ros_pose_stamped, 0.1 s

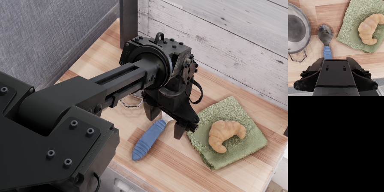R 264 30 57, -1 -1 -100, -9 -100 1, 46. Camera -12 -121 599, 45 32 -83, 58 -82 0
pose: {position: {x: 0.2641, y: 0.0303, z: 0.0572}, orientation: {x: 0.999, y: -0.043, z: -0.004, w: 0.003}}
gripper: {position: 0.0457}

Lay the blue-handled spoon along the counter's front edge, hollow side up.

pose: {position: {x: 0.2574, y: 0.0409, z: 0.0533}, orientation: {x: 1.000, y: -0.024, z: -0.002, w: 0.006}}
gripper: {position: 0.0463}
